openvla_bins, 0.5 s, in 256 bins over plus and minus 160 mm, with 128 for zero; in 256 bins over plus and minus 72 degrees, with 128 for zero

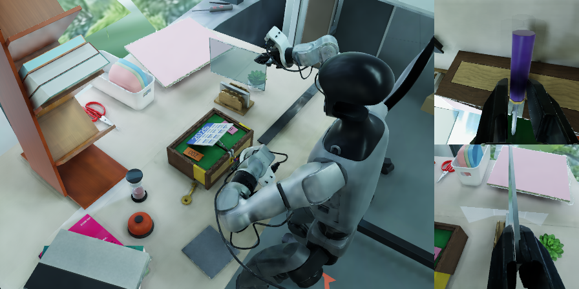R 124 -257 1269, -77 -5 64, 49 -68 54, 4. L 68 55 1219, -25 11 96, -70 66 -26, 16. Camera 1012, 0 -65 -76

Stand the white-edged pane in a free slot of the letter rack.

129 126 129 125 131 130 0 128 128 128 128 128 128 0
